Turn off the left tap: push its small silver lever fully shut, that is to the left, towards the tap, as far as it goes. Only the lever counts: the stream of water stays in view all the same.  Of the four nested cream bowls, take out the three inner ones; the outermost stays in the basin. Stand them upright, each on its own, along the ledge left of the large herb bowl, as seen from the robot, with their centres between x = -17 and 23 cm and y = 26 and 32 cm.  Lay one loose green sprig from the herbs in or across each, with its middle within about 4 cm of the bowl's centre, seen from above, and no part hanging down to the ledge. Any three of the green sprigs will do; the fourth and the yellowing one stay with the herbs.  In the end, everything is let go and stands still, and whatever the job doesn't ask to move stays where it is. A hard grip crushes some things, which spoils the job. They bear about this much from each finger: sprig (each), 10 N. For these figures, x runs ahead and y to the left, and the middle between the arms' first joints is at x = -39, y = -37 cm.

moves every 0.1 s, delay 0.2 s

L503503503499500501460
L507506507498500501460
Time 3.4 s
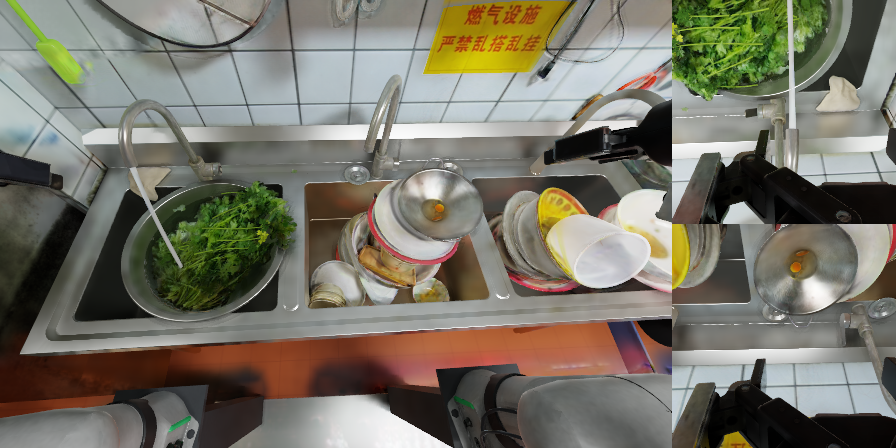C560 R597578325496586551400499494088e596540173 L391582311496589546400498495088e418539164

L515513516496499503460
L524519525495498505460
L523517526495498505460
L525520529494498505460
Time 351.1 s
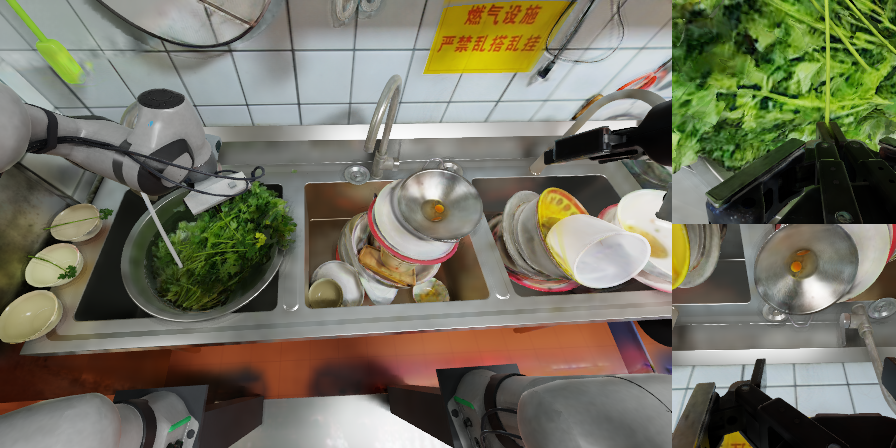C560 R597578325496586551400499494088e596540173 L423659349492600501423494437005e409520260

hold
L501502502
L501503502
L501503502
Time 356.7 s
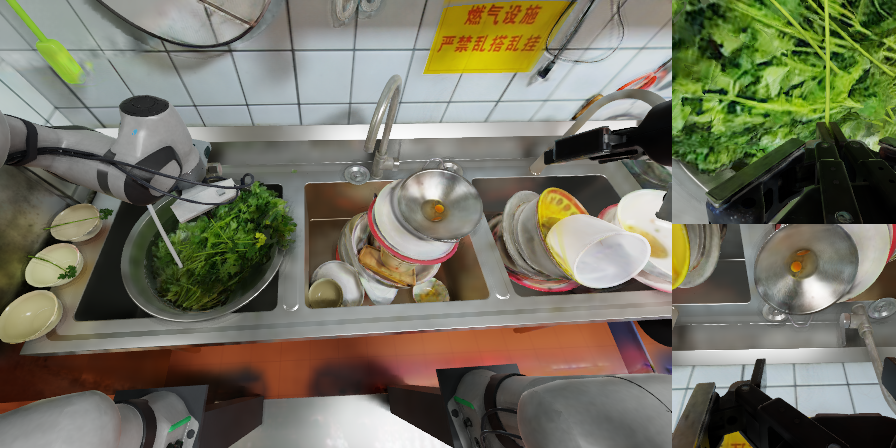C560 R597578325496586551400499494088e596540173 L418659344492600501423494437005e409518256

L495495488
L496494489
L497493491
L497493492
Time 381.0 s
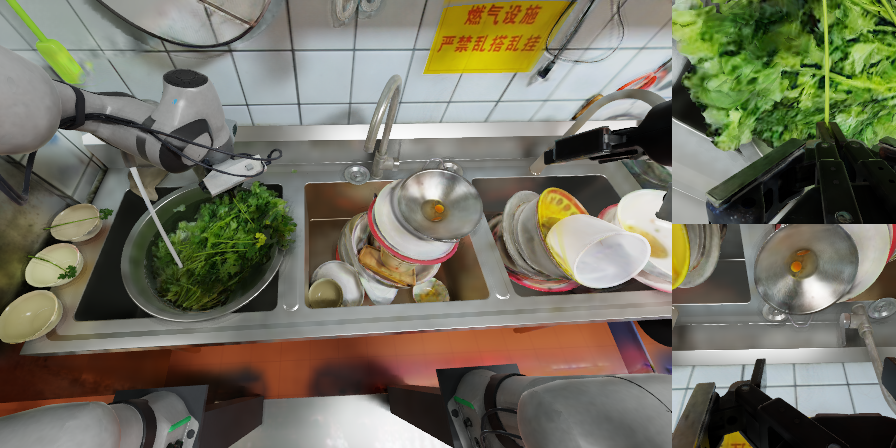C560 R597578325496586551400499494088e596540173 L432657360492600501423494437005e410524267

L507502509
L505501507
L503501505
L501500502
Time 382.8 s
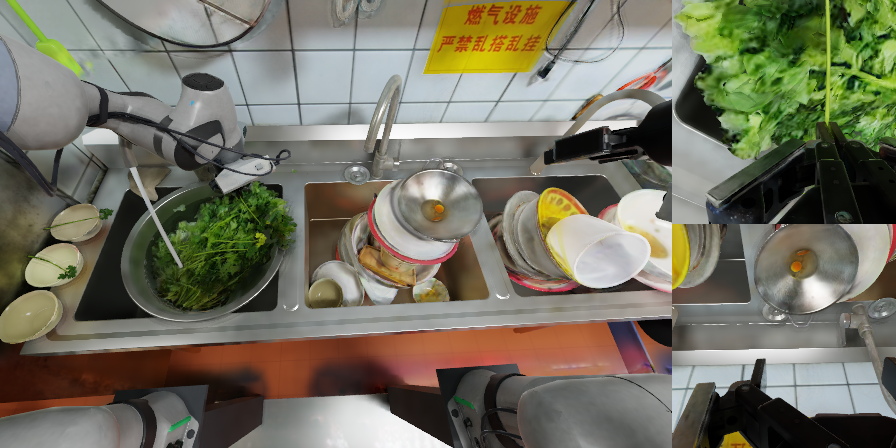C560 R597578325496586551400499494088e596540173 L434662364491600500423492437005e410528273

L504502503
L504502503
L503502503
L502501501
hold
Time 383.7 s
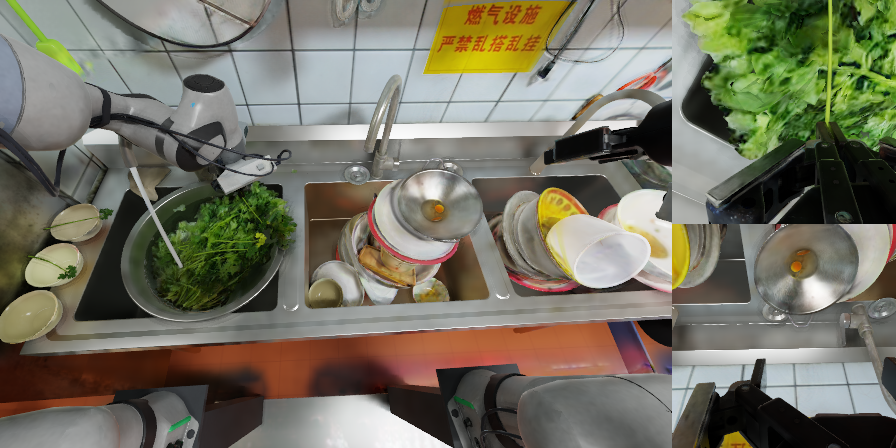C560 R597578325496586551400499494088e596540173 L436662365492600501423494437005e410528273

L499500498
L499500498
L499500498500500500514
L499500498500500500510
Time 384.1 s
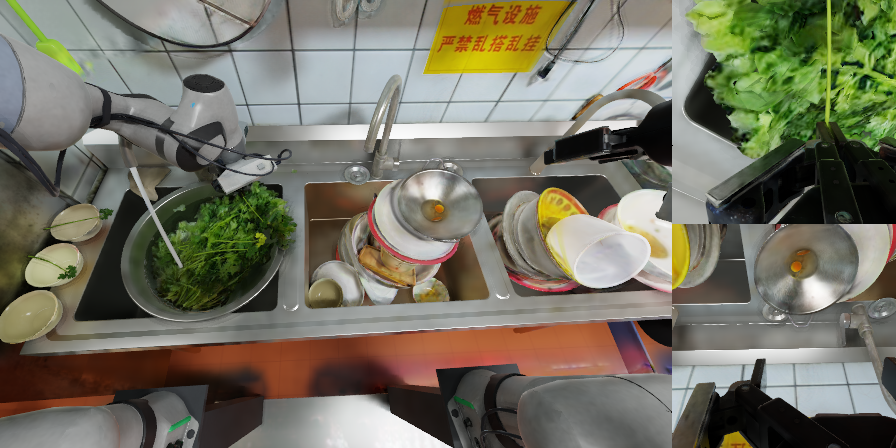C560 R597578325496586551400499494088e596540173 L436662365492600502423495436005e410528273

L499500498500500500510
hold
hold
hold
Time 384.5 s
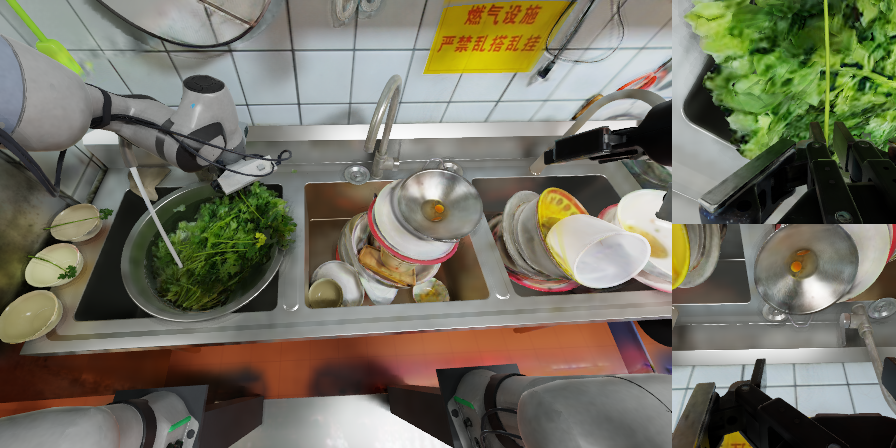C560 R597578325496586551400499494088e596540173 L436663365492600501423495437015e410528273

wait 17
L502502498
L503503496
L505504494
L507504493
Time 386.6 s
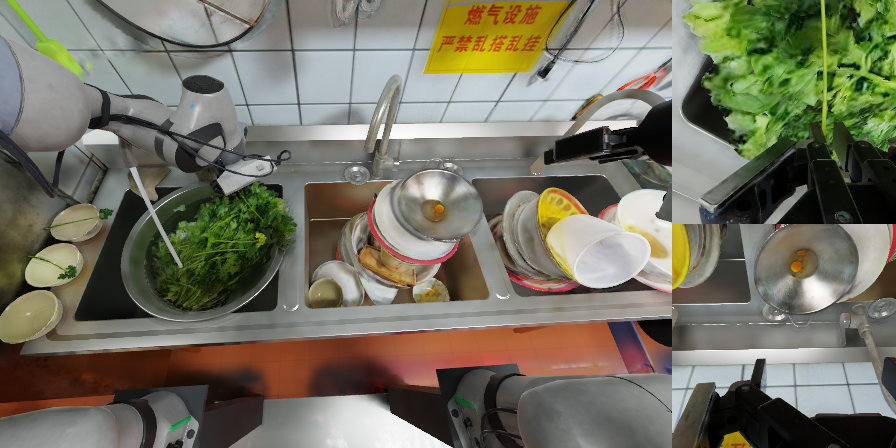C560 R597578325496586551400499494088e596540173 L436662364492600502423495437015e410528273

L507503494
L506502496
L506500498
L505499499
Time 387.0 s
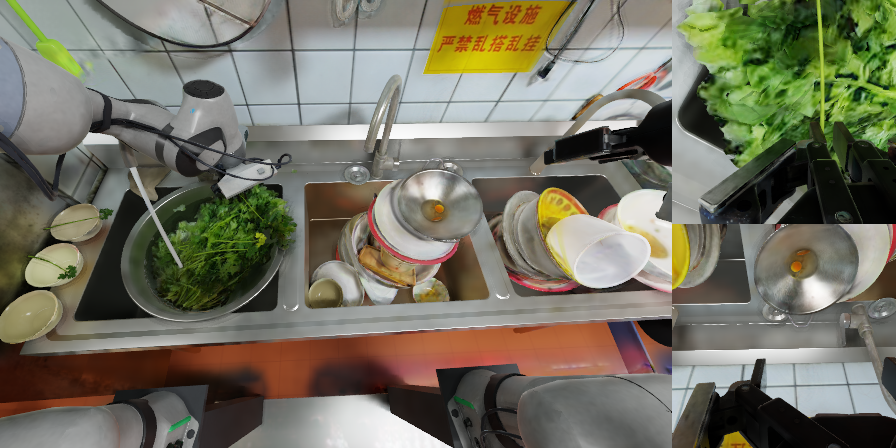C560 R597578325496586551400499494088e596540173 L436664363492600501423495436015e410528273

L505499500
L504499500
L504499500
L503500500
hold
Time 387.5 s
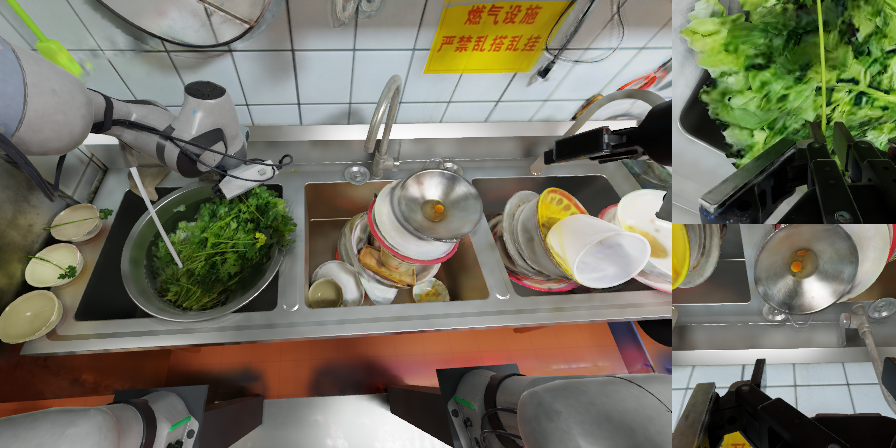C560 R597578325496586551400499494088e596540173 L437664362492600501423495436015e411527273

hold
hold
hold
hold
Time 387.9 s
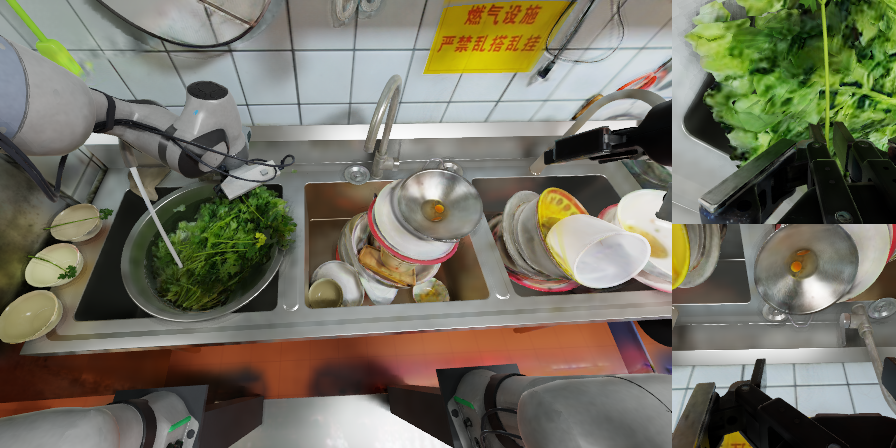C560 R597578325496586551400499494088e596540173 L438664362492600502423495436015e411527273

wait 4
L499501500
L499501500500500500490
L499501500500500500490
L499501500500500500490
hold
hold
hold
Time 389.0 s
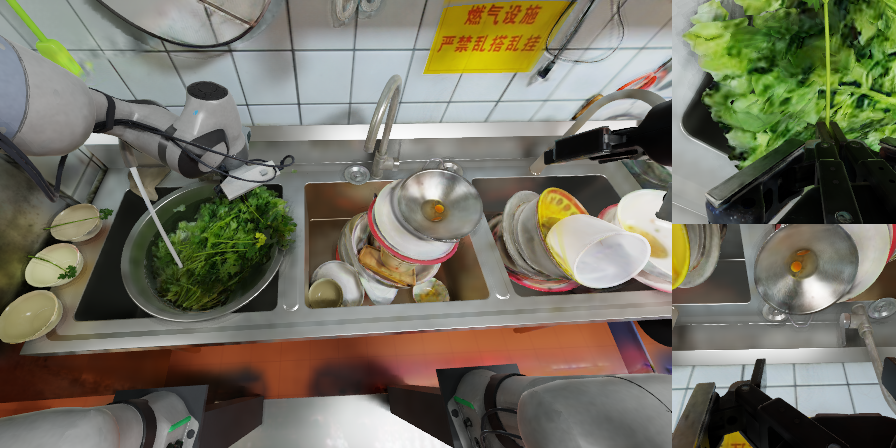C560 R597578325496586551400499494088e596540173 L437664362492600502423495437005e411527272

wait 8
L497491500
L493481498
L493481498
L495483497
L498488494
L501493492
L502495492497501499495
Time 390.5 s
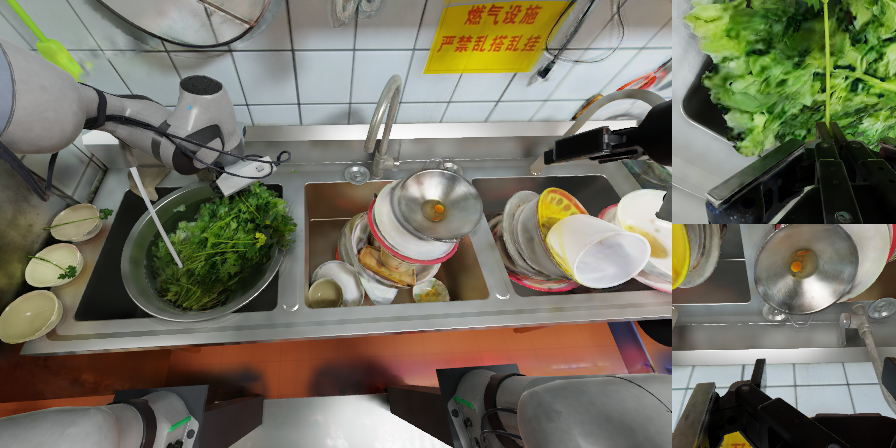C560 R597578325496586551400499494088e596540173 L435660364491600504424496435005e411526271

L502495493497501499514
L503495494
L503495496
L502497498499500499490
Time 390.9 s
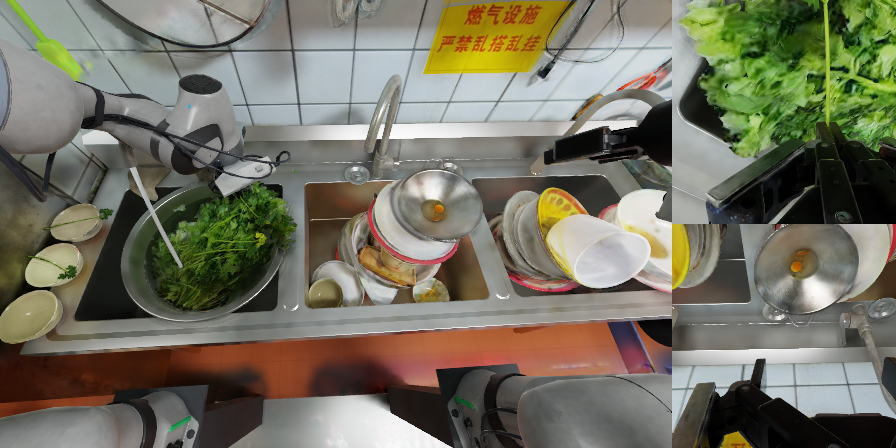C560 R597578325496586551400499494088e596540173 L435660363491600503423495436010e411526270

L501499499500500499486
L500500499500500500486
hold
hold
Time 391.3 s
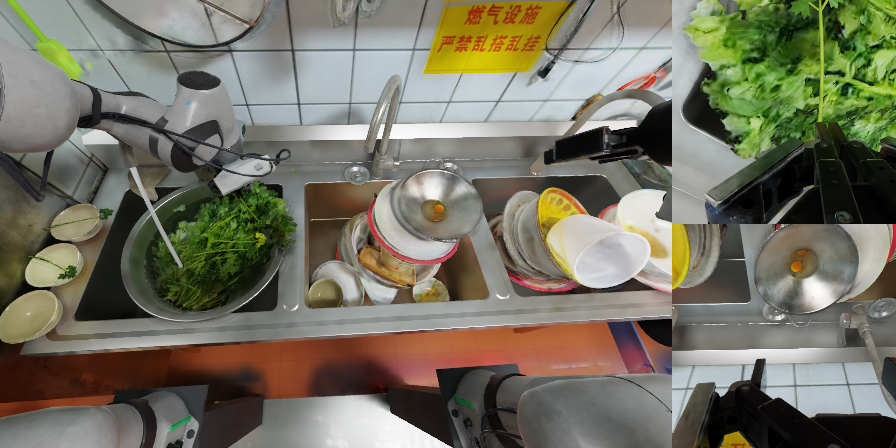C560 R597578325496586551400499494088e596540173 L436659362492600502423495436006e411525269

hold
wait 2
L500501501500500500514
L500501501500500500510
L500501501500500500510
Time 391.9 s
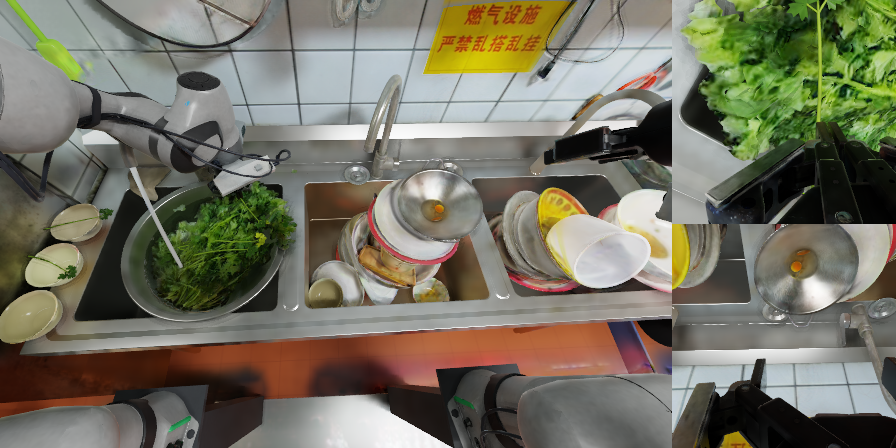C560 R597578325496586551400499494088e596540173 L436659362492600501423494436005e411525269

L500501501
L500501501
L500501501
L500501501
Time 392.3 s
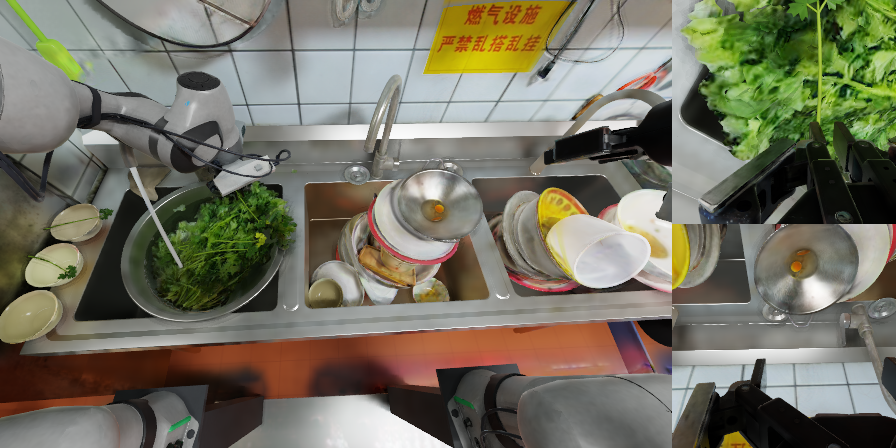C560 R597578325496586551400499494088e596540173 L435659362492600501423494436015e411525269

L500501501
L500501501
L500501501
L500501501
L499503504
L497506507
L496509509
L494512511
L495511512
L495512513
L496513513
L496511512
L496512511
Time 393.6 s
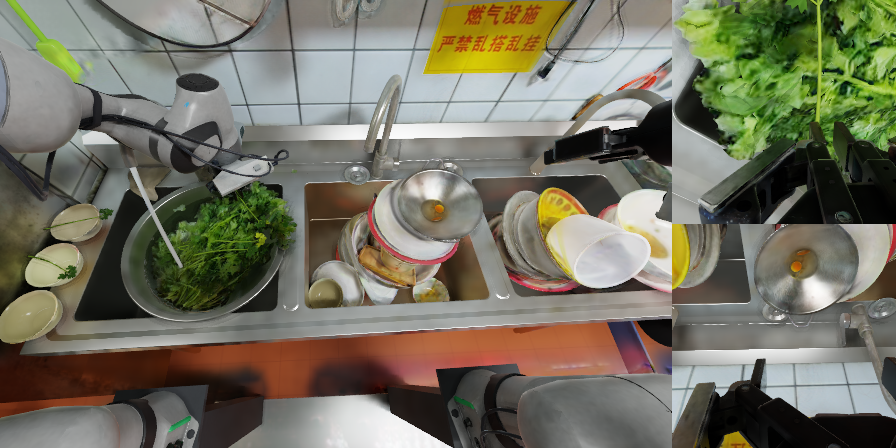C560 R597578325496586551400499494088e596540173 L434661362492600500424494436015e410526271

L495512511
L495511511
L496509510
L497507510
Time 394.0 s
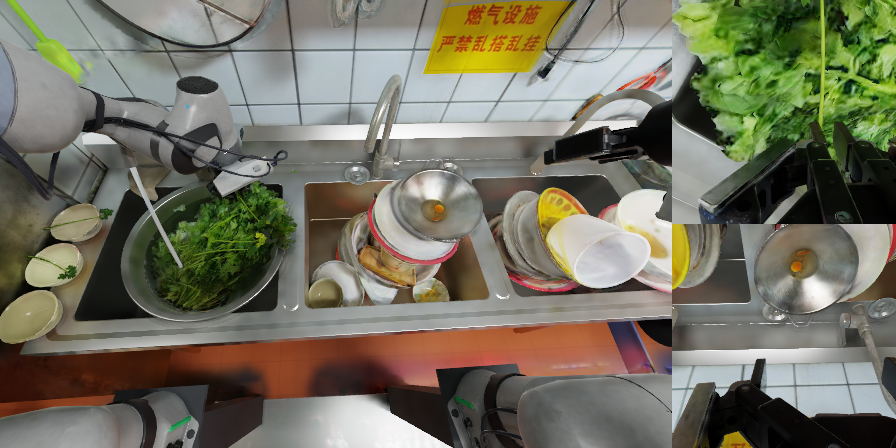C560 R597578325496586551400499494088e596540173 L434663363493600500424495435015e410527272

L497506510
L497505509
L497505509
L498505508
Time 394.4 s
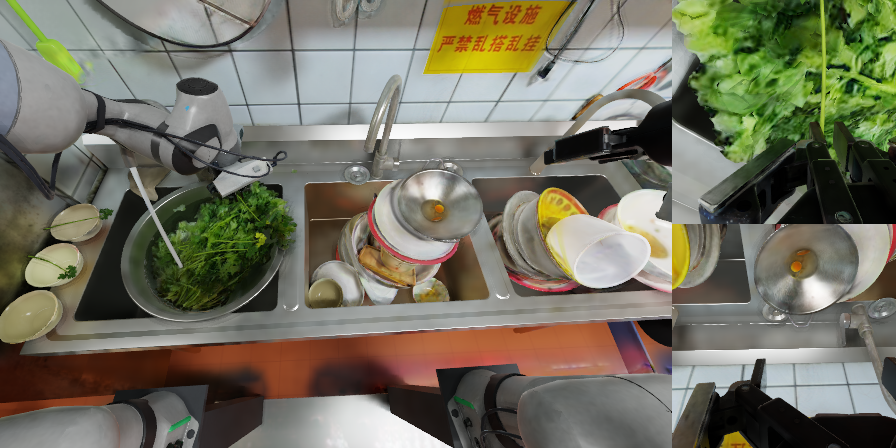C560 R597578325496586551400499494088e596540173 L433663364493600500424495436015e410528273

L499504506
L501503503
hold
hold
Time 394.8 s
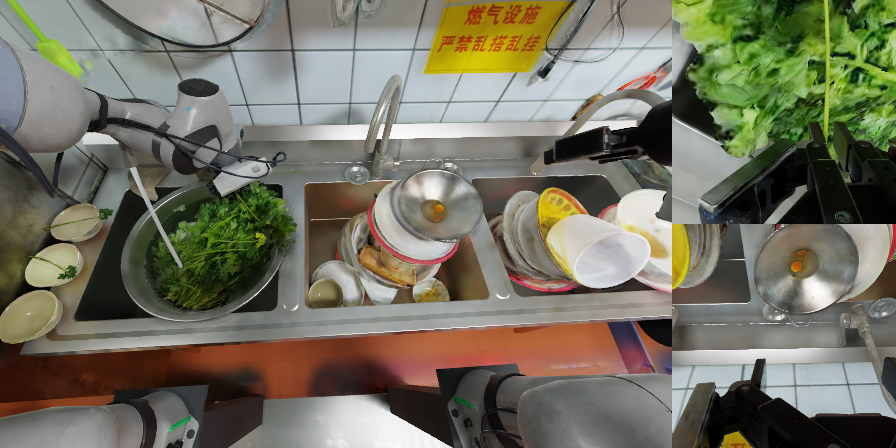C560 R597578325496586551400499494088e596540173 L433665366492600501423495437015e409529274

L500498499
L499498499
L499498499
L499498498
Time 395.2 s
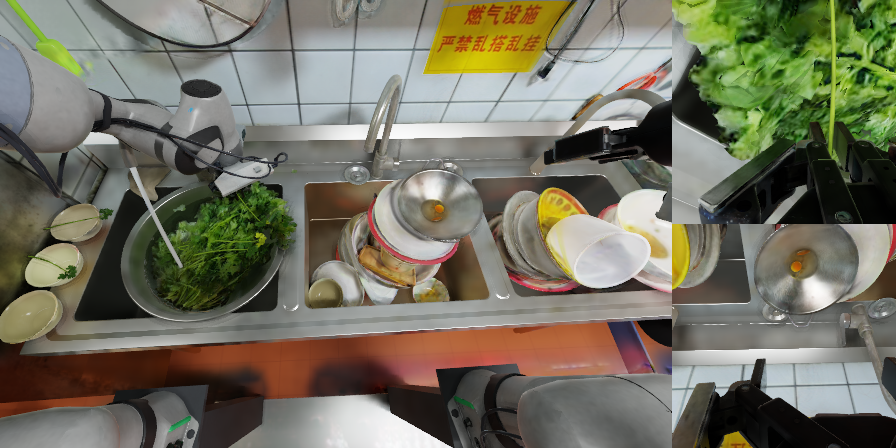C560 R597578325496586551400499494088e596540173 L433665366492600501423494437015e410529275

L499498498
L499498498
L499497497
L498496496
L498496496
L498497496
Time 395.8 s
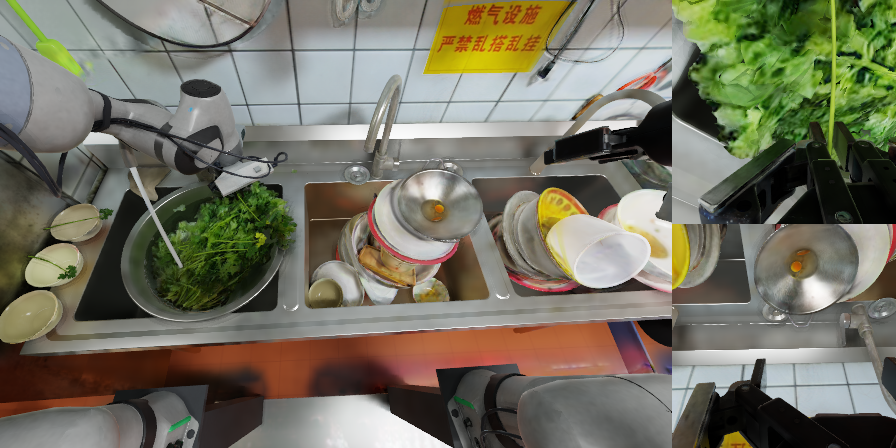C560 R597578325496586551400499494088e596540173 L433665366492600501423495436015e410529275

L498497496
L498498496
L499498495
L499498495
L499499496
L499499498
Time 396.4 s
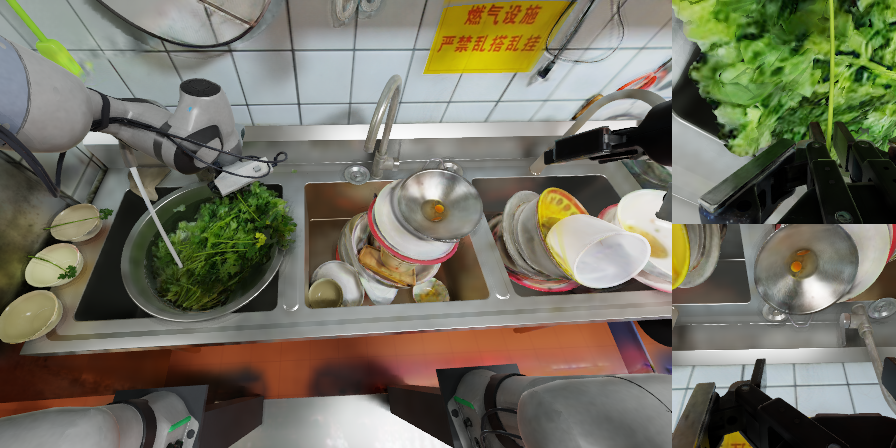C560 R597578325496586551400499494088e596540173 L433665366491600502423494437015e410529274

hold
hold
hold
hold
